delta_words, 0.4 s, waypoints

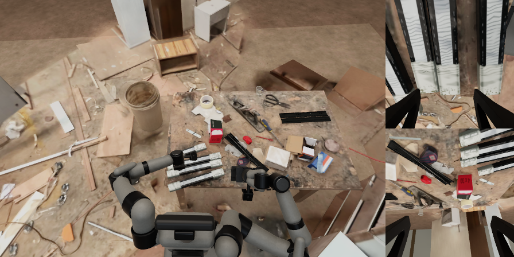R 217 972 388, -1 84 54, -100 -3 3, 89. L -110 1221 532, 0 100 1, 15 1 -99, 59. Camera 1350, -2 84 55, 100 2 0

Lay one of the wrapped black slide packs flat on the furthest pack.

L right 87 down 64 away 74 ccw 5 open 1
